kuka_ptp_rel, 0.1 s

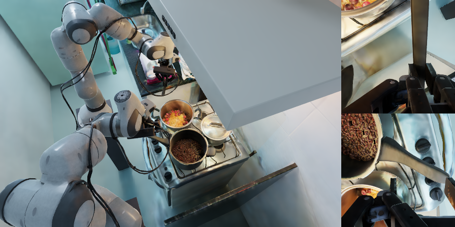R joints 38 -25 20 -155 -6 138 -8, 254 -20 269, 24 -1 -97, -91 34 -23, 60. L joints 3 1 -2 -140 -12 133 -49, 453 330 188, -11 -14 -98, -86 52 2, 15. Camera 172 -550 1223, 19 52 -83, 94 -35 -1

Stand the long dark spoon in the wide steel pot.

R: PTP_REL {A1 -0.05, A2 -1.56, A3 -1.40, A4 -0.87, A5 0.47, A6 -0.57, A7 -0.81}
R: GRIP(60.1)
L: PTP_REL {A1 -0.63, A2 -0.43, A3 -0.61, A4 -0.38, A5 -0.42, A6 -0.32, A7 0.60}
L: GRIP(0.0)
